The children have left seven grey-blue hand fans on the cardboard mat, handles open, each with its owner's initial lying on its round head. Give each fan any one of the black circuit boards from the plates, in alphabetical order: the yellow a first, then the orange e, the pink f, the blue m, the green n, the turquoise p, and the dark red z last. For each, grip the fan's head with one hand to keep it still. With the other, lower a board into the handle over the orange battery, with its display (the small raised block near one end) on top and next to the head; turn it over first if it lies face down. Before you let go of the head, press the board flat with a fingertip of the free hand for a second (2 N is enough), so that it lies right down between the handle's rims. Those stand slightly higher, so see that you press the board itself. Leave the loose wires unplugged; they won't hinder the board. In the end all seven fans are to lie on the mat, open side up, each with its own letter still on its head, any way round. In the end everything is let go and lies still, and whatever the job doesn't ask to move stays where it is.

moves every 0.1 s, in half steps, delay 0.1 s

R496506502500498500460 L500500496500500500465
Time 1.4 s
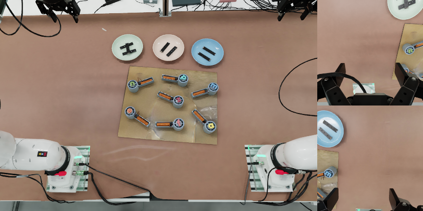C570 R632656403502599489600498501088e640590293 L400658406497600495600503497088e382590292

R492512504500496500460 L500500494500500500465
R470546511502488502460 L500500492500500500466
R447578521506480506477 L500500490500500500483
R417622528508468508492 L500498490
R397650529508462510500 L500498490
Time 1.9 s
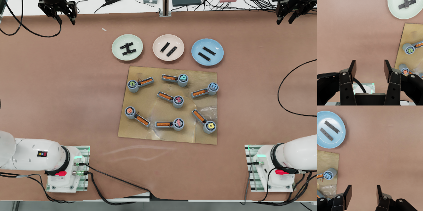C570 R627664406502600492600499509047e639590295 L400658406497600495600503497054e382590292

R385664529508458512500 L500496492
R383668529510456512500 L500496492
R385666531510456512500 L500496492
R385662531510456512500 L500496492
R387660533510456510500 L500496492
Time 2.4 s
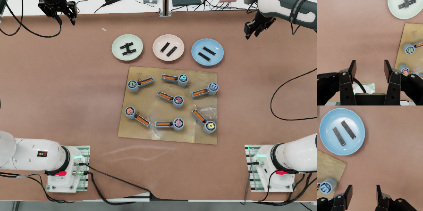C570 R606696414498600498593502536046e634594304 L400658406497600495600503497054e382590292

R385660535512456510500 L500496492
R385660537512456510500 L500496492
R387660537512456508500 L500496494
R395652537510458508500
R401642537510460506500
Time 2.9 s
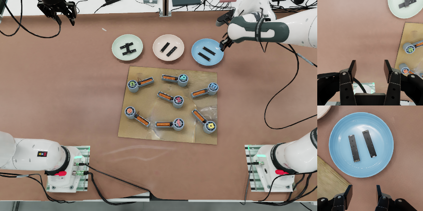C570 R583731420492600505578503563046e627604320 L400657405496600495600503497054e382590291

R417614540510466504500
R429590540510472502500 L502502504
R451558535508480500500 L502502504
R465534529506484498500 L502502504
R481512522506490498500 L502502504
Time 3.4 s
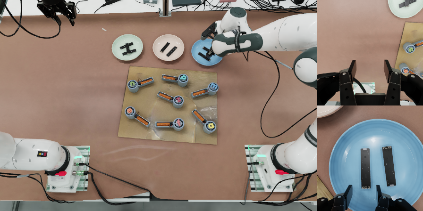C570 R573748424489599508569502573046e622613330 L400657405496600495600503497054e382590290

R490498518504492498500 L502502504
R494494512504494498500 L502502504
R496494510 L502502504
R496494508 L502502504
R496496508
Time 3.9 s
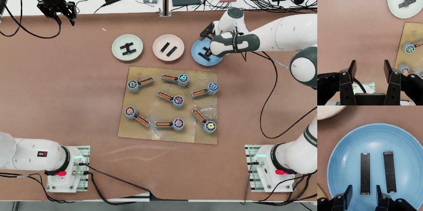C570 R572747425490599509567501574046e621615331 L400657405497600495600503497054e382590290

R496496506
R496498504
hold
hold
hold
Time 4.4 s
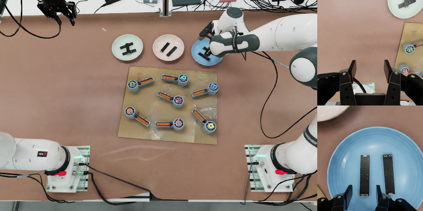C570 R572747425490599509566500575046e621615331 L400658405497600495600503497054e382590290

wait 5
R500510498
R500520498
R498540498
R496556500
R496550504
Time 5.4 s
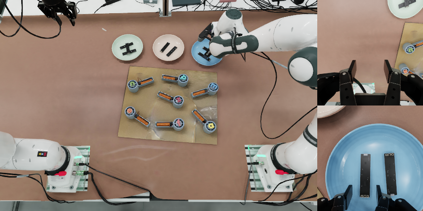C570 R572752425490599508566500575046e620617333 L400658405497600495600503497054e382590291

R496540506
R498520506
R498506506
hold
hold
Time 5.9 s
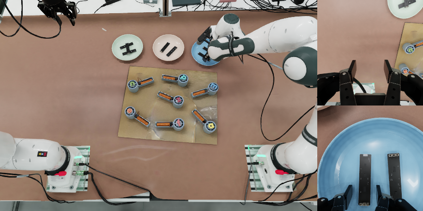C570 R571756425490599509566500575046e619620335 L400657405497600496600503497054e382590291

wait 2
R500500502500502500460
R502500502500502500460
R502502500500502500460
R502504496500502500473
R502504496500502500480
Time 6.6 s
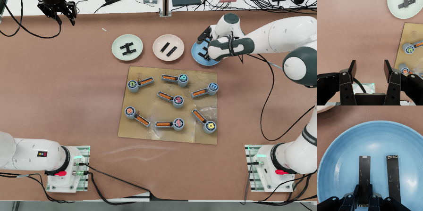C570 R571755426490599509566500575020e619620335 L400658405497600496600503497054e382590291

R502504496500502500480
R502504496500502500480
R502504496
R502504496
R502504496
R502504496
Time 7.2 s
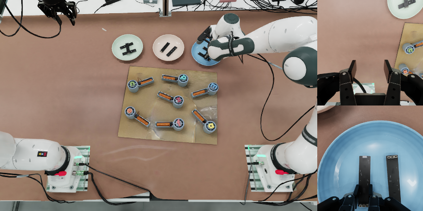C570 R571755426490599509567500575020e619620335 L400658405497600496600503497054e382590291

R502504496
R504504496
R504496496 L510506496500496496500
R504490496 L520512497500490490500
R498474492498506504490 L560534492499472474500
R494460490498510506490 L594556490497456458500
R471440479491534522490 L628582485491440444500
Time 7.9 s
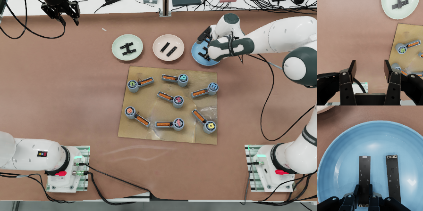C570 R571755426489599509570501572020e620619334 L412661405514599494598486511054e382590291

R447422467487556536490 L647598480486428436500
R421400452477580553490 L653608476478424431500
R408386440466596563490 L657610472470422429500
R404380433456602567490 L657610470460426429500
R404378433448604567490 L655610470454430431500
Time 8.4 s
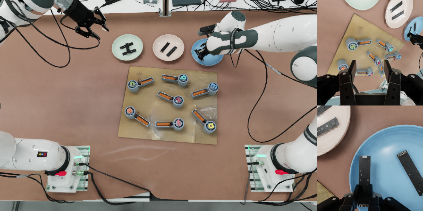C570 R554742419460591506590538521020e624614331 L447677402564577494565450557054e383592295

R404380433438600566490 L653612472446436433500
R402382435430598566490 L653612474440442432500
R402382435422592566490 L653614478434452432500
R398380433414584566490 L653616482432460430500
R396376433406576568490 L644614484430470432500
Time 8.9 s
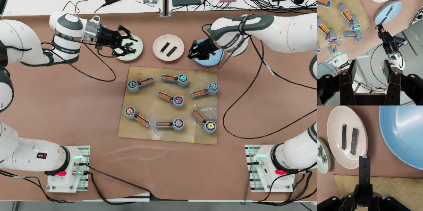C570 R536728409431572504561561450020e628609328 L477693398592538497519460589054e387598307

R396372437402570567490 L640608484432478434500
R400374441402560565490 L620590493442486442500
R405376445404552563490 L604574503449492449500
R417386456414540556490 L574554508465496463500
R429396464425530548490 L550538509475498475500
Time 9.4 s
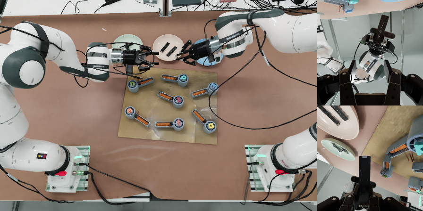C570 R516711397409541500509521403020e631608327 L502709394600497499501495600054e391616330

R449414479447520539490 L526520507484498488500
R460426489463514531490 L510506502490498496500
R476440497479508523490
R484446502489504520490 L498498494
R490450506496504516490 L496500492
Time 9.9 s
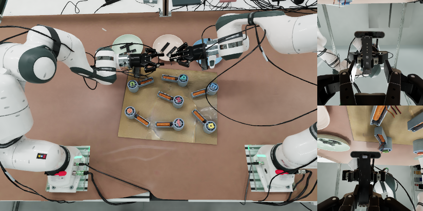C570 R511707394405533499501500400020e632609327 L505711396600491499500499600054e392623336

R492450506500502516490 L496502490
R492450506502502514490 L494502490
R490450506502502514490 L494504490
R494458506504502512490 L494504490
R498470506504502508490 L494502490
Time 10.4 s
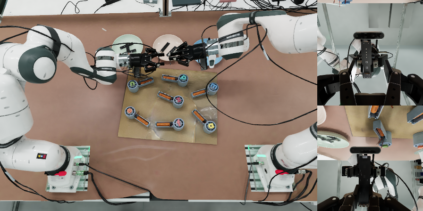C570 R510702394404527500499498400020e633609328 L505711395600492500501501600054e392623336

R500484504 L494500494
R500492500 L496498496
hold
hold
hold
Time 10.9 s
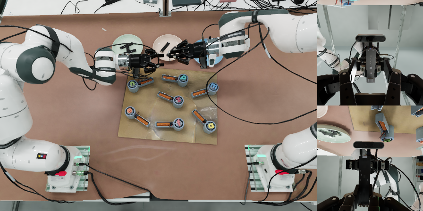C570 R510700395403525501499499400020e633608327 L505711394600493500500501600054e392622335

R502502498
R502504496
R502506496
R502506496
R500504498
hold
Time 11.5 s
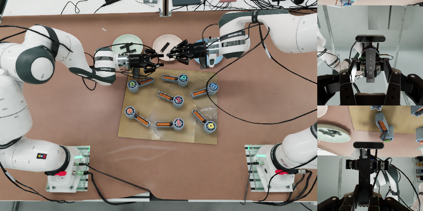C570 R510700395403525501499499400020e633608327 L505711394600493500500501600054e392622335

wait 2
L508502500
L514500500
L530496501500502500500
L544496501
L546496505
L542498509
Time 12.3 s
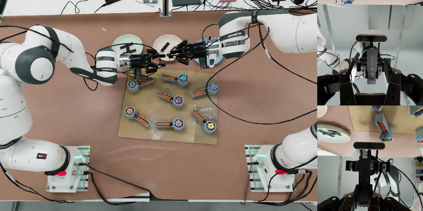C570 R510701395403526501499500400020e633608327 L509709393600493500501501600054e393621335

L532502511
L522506513
L516506512
L512508512
L512508512
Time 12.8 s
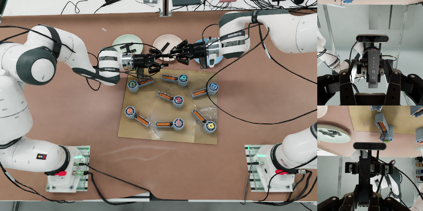C570 R510701395403526501499500400020e633608327 L511709393600494499501501600054e394622335

L512508512
L512506512500500502460
L510506508500500502460
L506504504500502502460
L500502502500502500463
L498500500500502500480
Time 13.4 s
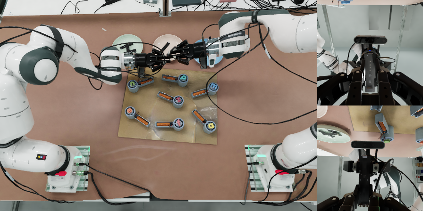C570 R510701395403526501499500400020e633608327 L513710395600494499501501600019e395623335

L496500498500500500480
L496500498500500500480
L496500498
L496500498
L496498498
L496498498
L496498498
L496498498
L496498498
L496498498
L496498498
L496498498
L496500498
L496500498
L496500498
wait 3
R500500500500498500520
R500500500500498500520
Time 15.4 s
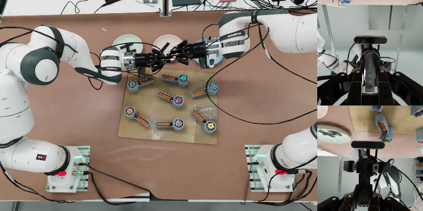C570 R510701395403526501499500400020e633608327 L512710395600494499501501600019e395623335

R502500500500498500520
R502500500500498500512
R504500502 L504494494
R504502502 L508492494
R504502502 L508492494
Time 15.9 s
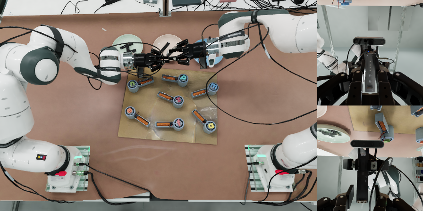C570 R509700395403526501499500400040e633608327 L511710395600494500500501600019e395623335

R504502500 L508494494
R504502500 L506496494
R504502500 L502500496
R504502502
R512500502
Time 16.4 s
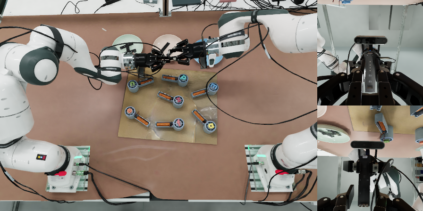C570 R510700394403526500500500400040e633608327 L512710394600494499501501600019e395623335

R518498502
R534494499502500500500
R550490493504500498500
R567500466524496491500
R578514436545492481500
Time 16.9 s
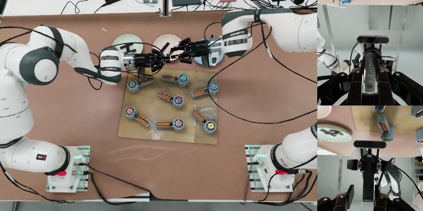C570 R516700396404526501501505400040e634605322 L512710394600494499501501600020e395623335

R585534394577482470540
R590548362599474461540
R594556346613468453540 L508506490506500510490
R600562341621464447533 L515512478512500518490
R602564339624458443520 L540526437527504549490
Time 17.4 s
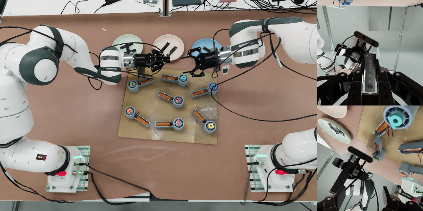C570 R528708376410543503523555420081e632596306 L512711394600497500500500600020e397620332

R604562339622452439507 L561538398542508573490
R606560341620446437500 L582544356555518599490
R608558345616440437500 L589542330561528616490
R610558349612434435500 L574538344551534607490
R585536396579454452500 L563522384542528583490
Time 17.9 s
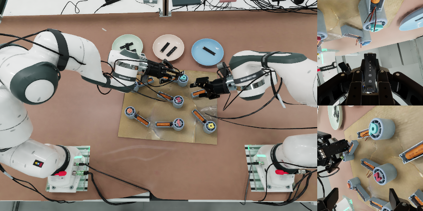C570 R543721346427567512566574489088e627589275 L526722370582557497521475594020e409610316

R587536400579450452500 L548530417530526565490
R564518442557466467500 L536546439524522559490
R547512467539478479500 L517548464515516542490
R555520447547466469500 L527548455513520544490
R545518461539472475500 L529546451513520546490
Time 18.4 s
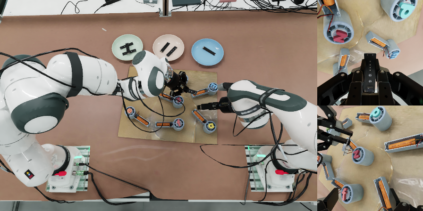C570 R553727332440577519578553532088e627592251 L534725354552585499548471583020e422607300

R562534424555456461500e531532399 L548554421512530566490
R550522443545466471500e530526419 L548546437511524556490
R560524430549456463500 L560548440510528560490
R566526424553448457500 L562558442510532564490
R564526430551450459500 L553560459508528558490
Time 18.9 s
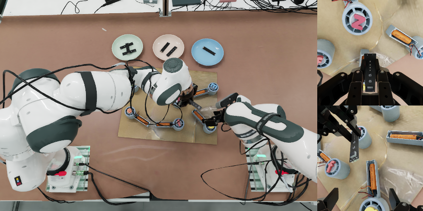C570 R561734317452585524573523564088e630595240 L540729337517598497571490570020e432612291

R560522438545454463500 L551554475507522548490
R547508465535468477500e535522453 L538548497507512530490
R536502487524480485500 L524540513505506520490
R526498501516490492500 L511530520506502514490
R522500505510494496500 L504522518504500512490
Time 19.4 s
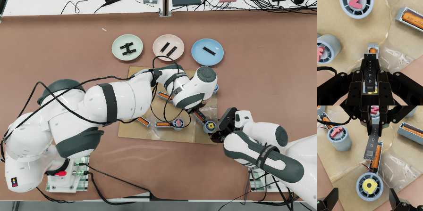C570 R565736310459586529563503578088e634598234 L545734333504600498576498565020e441621290

R520502503508496498500 L502516514504500510490
R518502502508498498500 L502516512504500510490
R518500502506498498500 L506514508504500508490
R516500502506498498500 L510510506
R514500504506500498500 L510504502
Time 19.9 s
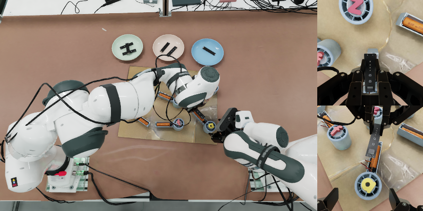C570 R567736310459586530562502579088e635598233 L545736335499600499576501565020e443623290

R510500502 L506500502
R506498500 L502496502
L498494502
L496494500
L496496498
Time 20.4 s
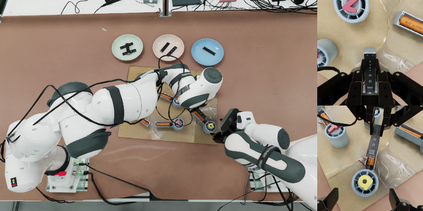C570 R568736310460586532562500579088e635598233 L546736335499600500576501565020e444625290

L494498498
L494498498
L494498498
L494498496
L494498498
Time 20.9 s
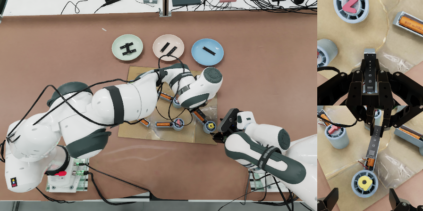C570 R568736311460586532562500579088e634599231 L546736335499600500576501565020e444625290

L494498498
R496508500 L494498496
R494516504 L494498498
R484540510 L494498498
R473560519 L496498498
R463564527e381556459 L496500498
R459560533e381558467 L498504498
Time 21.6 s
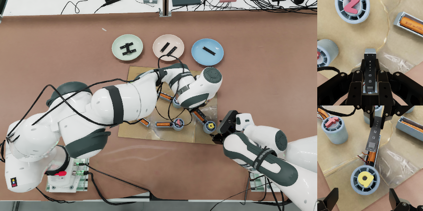C570 R568745311461586532562499578088e626604227 L545736335499600500576501565020e444625290

R459540527 L500524496
R462526517 L504542494
R466512505 L510544492
R470506497498496504500 L518542494
R474504495498496504500 L522534499
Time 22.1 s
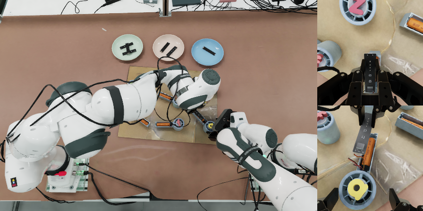C570 R566749315461586533563498578088e616610223 L543740334497600499576503564020e444625290

R474504495496496504500 L522526503
R476502495496496504500e486492518 L522520505502500494490
R476502497 L522516505502500494490
R480502499498498504460 L520514505
R484502500498500502460 L520514503
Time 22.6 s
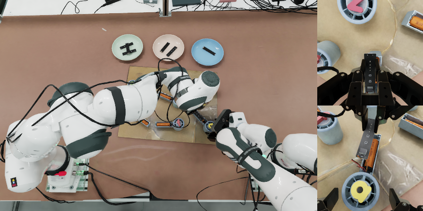C570 R564749314460586532561499579087e615610223 L544741334498600499577502564020e444626290

R492502498498500500460 L516514502
R498502496498500500460 L512512502
R502502492498500500460 L510508502
R504502492498500500460 L508502502
R504502492498500500460 L508496502
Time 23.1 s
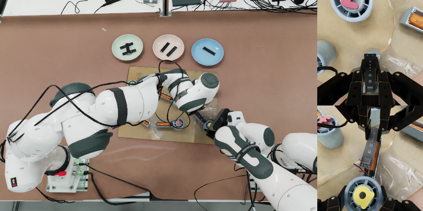C570 R563749315459585532561500579060e614610224 L545743334499600500577500564020e445627290

R504502492 L508494502
R504502492 L506496502
R504502492
R504502492
R504502492
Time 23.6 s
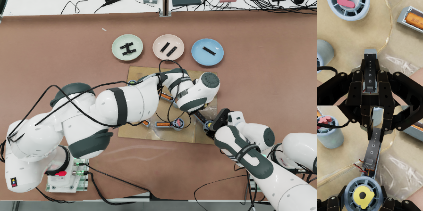C570 R563749315459585532562500579060e614610224 L546743334500600500577500564020e445627290

R504502492 L498500498
R504504492 L496498496
R504504492 L496498496
R504510494 L498498496
R504516494 L498498498
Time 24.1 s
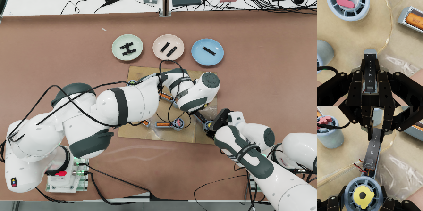C570 R563749315459585532562500579060e614610224 L546743334500600500577500564020e445627291

R504516494
R504516494
R502516496
R502516496
R502516496e486506502
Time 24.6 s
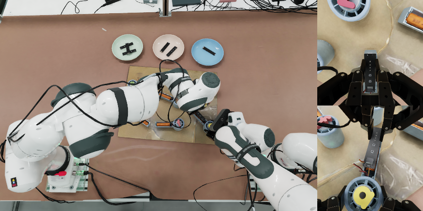C570 R563749314459585532562500579060e614610224 L546743334500600500577500564020e445627291

R502516496e486506502
R502516496
R502516496
R502516496
R502516496
R502514496
R502514496
R502516496
R502514496
R502514496
R502514496 L500500496
R502514496 L502500494
R502514496 L508504490
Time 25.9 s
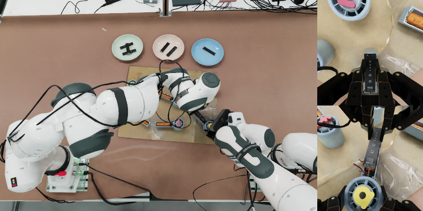C570 R563749314458585533562500579060e614610224 L546743334500600500577500564020e445627290

R502514496 L512506486500498500490
R502514496 L514508486
R502514496 L514512490
R502514496 L512514494
R502514496 L510516498
